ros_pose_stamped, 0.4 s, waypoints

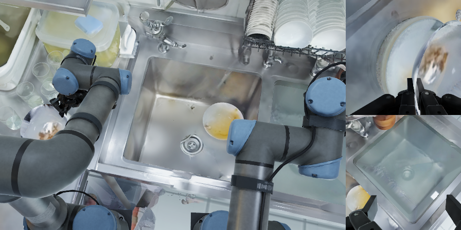R 282 -448 795, 27 -40 -87, -82 -57 0, 88. L 400 376 496, -35 40 -85, -57 63 53, 6. Camera -113 -48 1632, 42 2 -91, 4 -100 0
right_pose: {position: {x: 0.2821, y: -0.4480, z: 0.7949}, orientation: {x: 0.858, y: -0.449, z: 0.221, w: 0.118}}
right_gripper: {position: 0.0876}
left_pose: {position: {x: 0.4001, y: 0.3761, z: 0.4960}, orientation: {x: 0.346, y: -0.896, z: -0.259, w: 0.096}}
left_gripper: {position: 0.0056}

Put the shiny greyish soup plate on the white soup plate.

right_pose: {position: {x: 0.2819, y: -0.4482, z: 0.7950}, orientation: {x: 0.858, y: -0.449, z: 0.221, w: 0.118}}
left_pose: {position: {x: 0.3987, y: 0.3769, z: 0.4701}, orientation: {x: 0.351, y: -0.895, z: -0.258, w: 0.098}}
left_gripper: {position: 0.0000}
